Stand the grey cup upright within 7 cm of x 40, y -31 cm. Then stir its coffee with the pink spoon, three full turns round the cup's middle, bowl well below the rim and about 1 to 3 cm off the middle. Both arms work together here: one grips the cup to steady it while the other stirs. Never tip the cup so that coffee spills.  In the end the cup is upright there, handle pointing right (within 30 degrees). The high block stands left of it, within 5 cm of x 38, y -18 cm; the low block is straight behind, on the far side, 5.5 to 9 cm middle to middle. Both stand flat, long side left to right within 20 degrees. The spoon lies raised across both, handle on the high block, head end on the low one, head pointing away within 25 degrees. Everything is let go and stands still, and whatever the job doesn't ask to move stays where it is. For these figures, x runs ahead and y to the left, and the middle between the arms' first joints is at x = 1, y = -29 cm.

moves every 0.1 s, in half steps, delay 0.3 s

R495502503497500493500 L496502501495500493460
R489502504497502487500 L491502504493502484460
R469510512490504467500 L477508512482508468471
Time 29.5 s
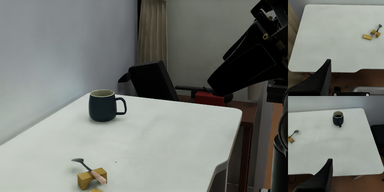C518 R569524502427563527538504593100 L519524355431567528537499593100

R451512518487504454500 L465510519474512456491
R421522526484502450500 L452518533468524448500
R399532534482502449500 L442524543464534446500
R375548540483500462500 L435534556465544450500
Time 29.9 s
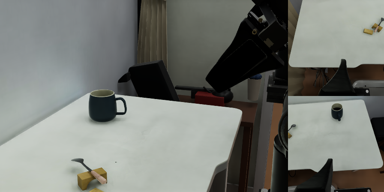C518 R567526503436573525539503592100 L517525356441577524538500593058

R362558543487498473500 L433542566466554456500
R356568546492496490500 L431552576468562465500
R353572547496496501500 L430558581472568470500
R353574547500496512500 L429564585478574477500
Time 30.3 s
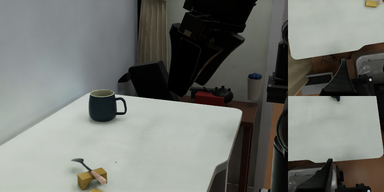C518 R552533508461591517541501591100 L509530361472595514555504583057

R352576545503496517500 L431568588483578482500
R354576545506496522500 L432574592488582487500
R354578545509496524500 L433578594491584492500
R354580545513496527500 L435582597495584495500
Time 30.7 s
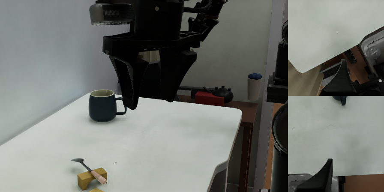C518 R530547514465593512539503592100 L498540373494600504582503557057

R354580543515496528500 L438586600496584497500
R353580541514496530500 L440594602500584500500
R353580539514496530500 L440600604502584500500
R362576535515496528500 L442610604502582502500
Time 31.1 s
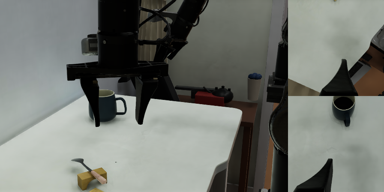C518 R508562522455588515538503592100 L488553386501600498599499514057

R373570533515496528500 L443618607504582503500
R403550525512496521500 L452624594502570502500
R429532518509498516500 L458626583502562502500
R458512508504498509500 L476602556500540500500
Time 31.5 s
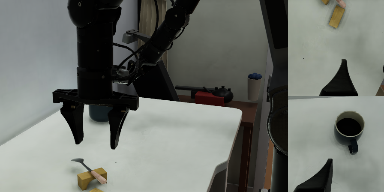C518 R486577528444580520537502593100 L477570400501600498595499468057

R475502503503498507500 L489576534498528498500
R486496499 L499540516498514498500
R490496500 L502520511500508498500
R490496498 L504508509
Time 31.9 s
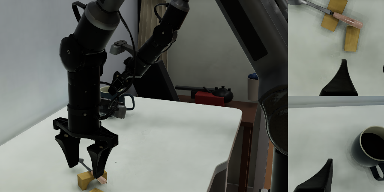C518 R477584531438575523536501593100 L470589411500600498581499441057

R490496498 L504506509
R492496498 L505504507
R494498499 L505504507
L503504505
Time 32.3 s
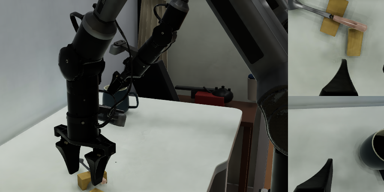C518 R476584531438575523536502593100 L469592412500600497578498437057

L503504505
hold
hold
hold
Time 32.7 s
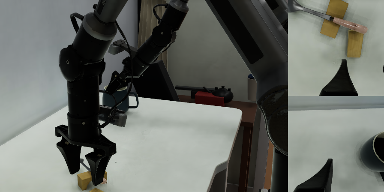C518 R475583531437574523535501594100 L470592412501600498578498437057

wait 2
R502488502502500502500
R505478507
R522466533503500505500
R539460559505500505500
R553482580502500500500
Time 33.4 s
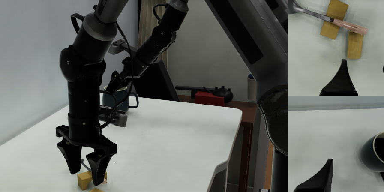C518 R475583531436574523535501594100 L470592413501600498578498437057

R557506589
R544522562497502495500
R532532535495500493500
R520528512495500493500
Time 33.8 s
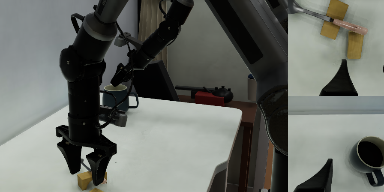C518 R479579540434572523534500594100 L470592413501600498578498437057

R513516507
R507504508
R506502509
R506502509
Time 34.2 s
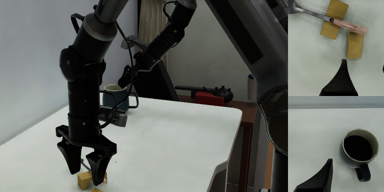C518 R483582545436574521533501594100 L470592413501600498578498437057

R508502510
R506502509
R505502505
R504502503
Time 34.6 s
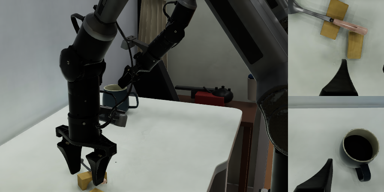C518 R483582545436574521533501594100 L470592413501600498578498437057

hold
hold
hold
hold
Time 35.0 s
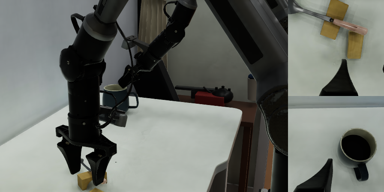C518 R484582546436574522534501594100 L470592413501600498578498437057

R491510504
R484522509
R469540514 L498516500
R459552518500502500500 L496532499
R458552518 L494552499
R460546514 L492562498
R467534510 L492556498
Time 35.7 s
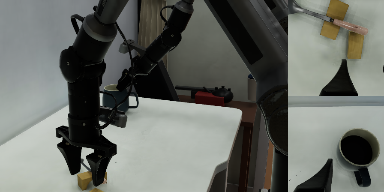C518 R481587548437574522534501594100 L470594413501600498578498437057

R473526505 L492546498
R479516502 L492532498
R484514499 L493522496
R489508496 L493512496
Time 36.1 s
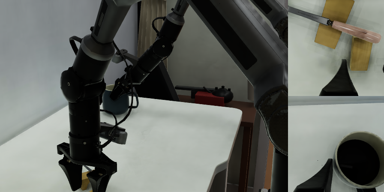C518 R475595551437574523536501593100 L470603413502600498578497437057

R493504494 L495506497
R495502493 L495502497
R497500493 L495500497
R497500493 L495500495
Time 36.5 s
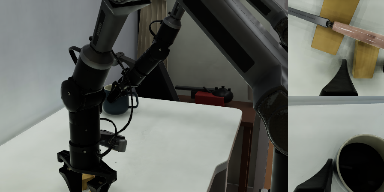C518 R473597552437574523535501594100 L470607413501600498578498437057

R497500493 L495500495
R497500493 L497500495
R499500496
R498500498502500500460 L498500498500502502460
R498500498502500500460 L500500498498502502460
R500500500500500500460 L500500498498502500460
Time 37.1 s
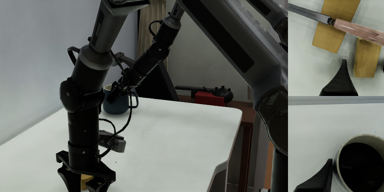C518 R473597552437574523535501594100 L469607413501600498578498437057

R500500500500500500460 L502500498498500500473
R500500500500500500460 L502500498500500500473
L502500500500500500473
R500486500 L491486492
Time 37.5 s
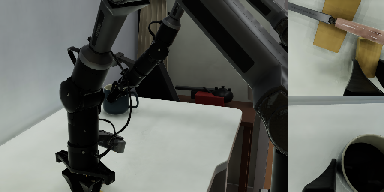C518 R473597551437574523536501593088 L469607413500600498577499437028

R500472500 L481470484
R502460500 L472456478
R500448500 L464446476
R494452501 L475458485
R485454503502498509490 L485472493
R478454506503498513490 L494482501
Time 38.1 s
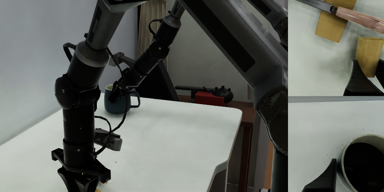C518 R474597551439576522536501593088 L467605411500600498577498436028

R476454507505498513490 L495486503
R474454507505500513490 L497486504
R474454509505500513490 L495486503
R476458507503500513490 L495490503
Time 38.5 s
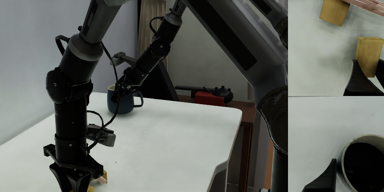C518 R477597550442579521535501594088 L464601409500600497577498436028

R480468506502500511490 L497494504
R487482503501500506490
R494492501
R496498501
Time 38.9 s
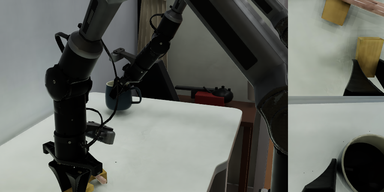C518 R475593551439576522536501593088 L464600409500600498577498436028

hold
R498498502
hold
hold
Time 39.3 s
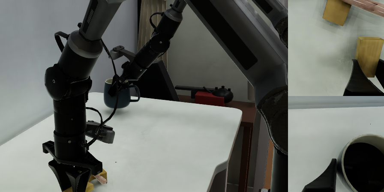C518 R474591551438575523536501593088 L464599409500600498577498437028

hold
R501500484500494500490 L492496511500494500490
R503500468500490500490 L484494519500486500490
R508500432500478500490 L472492537500466500490
R512502400500468500490 L467498548500450498490
R513502376500456500490 L466512554499438496490
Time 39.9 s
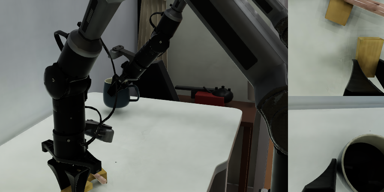C518 R473591550438575522535501594088 L462598410500600498578499437028

R515502368500448498490 L468524557499434494490
R517502369500444498490 L478544545497448493490
R519502371500440498490 L492558529497464495490
R521504371500436498490 L503558513497482495490
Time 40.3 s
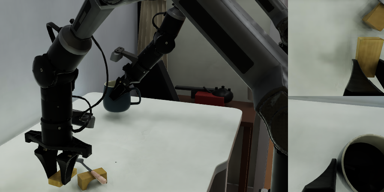C518 R474590536434575511517501599088 L455597419499600500592501461028

R523504370498434498490 L509552506496492497490
R525506368498434498490 L510534502
R528508367498434498490 L507522504
R528510367499438496490 L505514503
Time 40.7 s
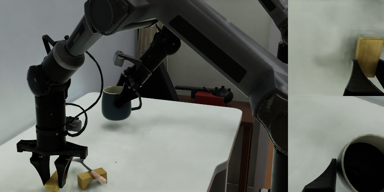C518 R475589516434574489483500599088 L452603424501600499598499479028

R529512369499440496490 L505512503
R524512372499446496490 L505514503
R522514376498450498490 L505514503
R522522382499462496490 L505512503
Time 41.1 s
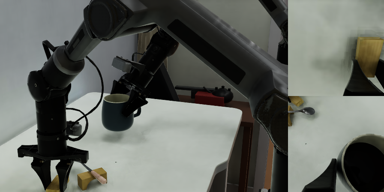C518 R477589495443574465448500585088 L452605424501600499598499481028

R523530388499472496490 L504506503
R520540414499486496490 L500502502500500500533
R515548438499494496490 L498500502502500500533
R508548469 L498500500500500500527
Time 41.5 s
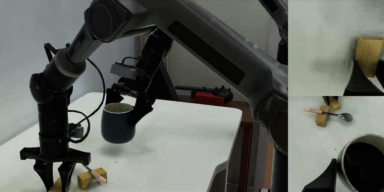C518 R478589475454574451427499568088 L453606424502600498598498481028

R506546493 L498500498500500500507
R504534503
R503522505
R505516503
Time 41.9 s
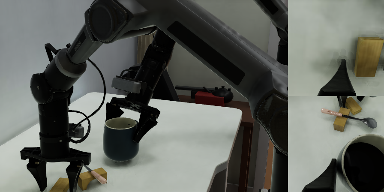C518 R481595464458574447422501563088 L453606424502600498598498480059

R505514503
R505514503
R507514504
R507512504
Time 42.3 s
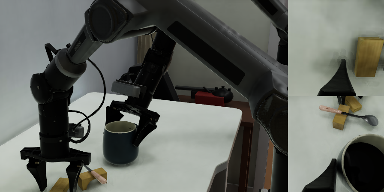C518 R480596464458574448423501563088 L453606424502600498598498480060

R505510503
R508508502500502498514
R508508502500502498513
R508508502500500498511
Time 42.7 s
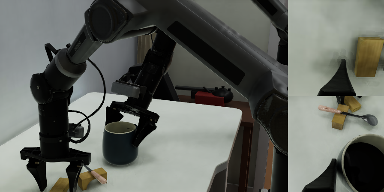C518 R480597464457574448423501564088 L453606424502600498598498481060

R509512504
R511512504
R509512504
R509512504
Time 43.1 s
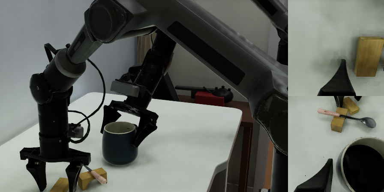C518 R479596463456573447424501565099 L453606424502600498598498481060

R507510504
R507508504
R505506503
R502504502
hold
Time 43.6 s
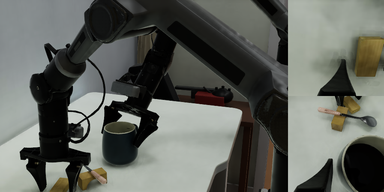C518 R480596464457573448424501565099 L453606424502600498598498481060

hold
hold
hold
R506500509500502498500 L500486500
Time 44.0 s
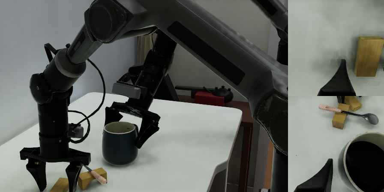C518 R481597464457574448423501564099 L453606424502600498598498481060

R512502519499502496500 L500470500502500502500
R525506538498494498500 L504438501507496508500
R535508550496486501500 L506410501510490512500
R536514554492476507500 L524410501522470521500
R536522554490470510500 L545424499529454526500
R526524540492474509460 L559450500540444525500
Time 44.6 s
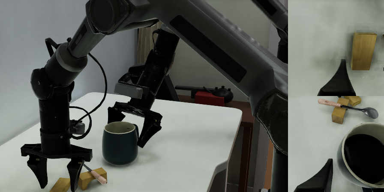C518 R483598468459575448423502564099 L454602423501600499598499482060

R512520531492480509460 L563466503547440522500
R501508515494488507465 L558474504552440515480
R495498503496494507485 L558476504558442508480
R494494499497496505495 L560480504557448502490
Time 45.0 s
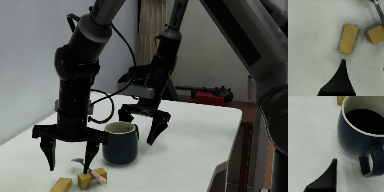C518 R489603476465572440416503553076 L462592421488599511599512507060

R495492497 L563484503554450497500
R495492497 L554492505540462494500
R494492499 L543496507528478494500
R494494499 L523494509515488497500
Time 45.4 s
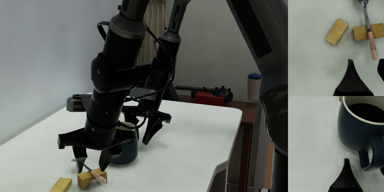C518 R489604478466570438414503551051 L473590419477592531591509540040

R496496499 L508492510511494498500
L501490513506498501500
L500490512
L500492510
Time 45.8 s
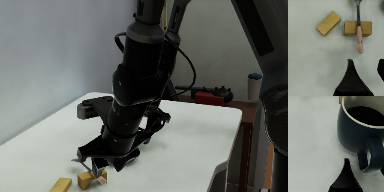C518 R488603477465569437414502550051 L480591419475588540585500553040

L500492508
L500492508
L499494504
hold
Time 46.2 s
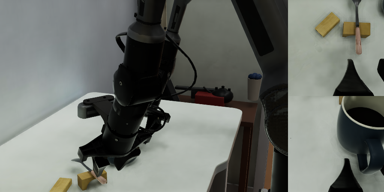C518 R488603477465569437414502550051 L480590419475588541585500553040

hold
hold
hold
R500500500500500500460 L496514507
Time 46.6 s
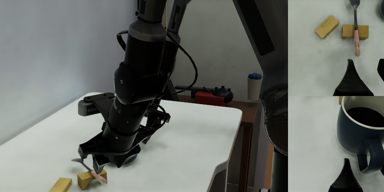C518 R488603477465569437413502550051 L480589420474587542585500553040

R500500500500500500460 L493528515
R500500500500500500464 L489546524
R500500500500500500484 L484556529
R500500502500502500486 L484552527
R500500500500500500486 L485544523
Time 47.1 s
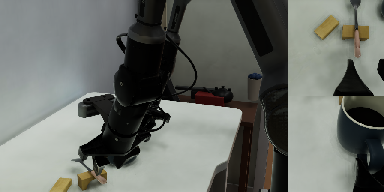C518 R488603477465569437413502550017 L480590421474587542584499554040

R500500500500500500486 L489534516
L491526512
L494518509
L497512505
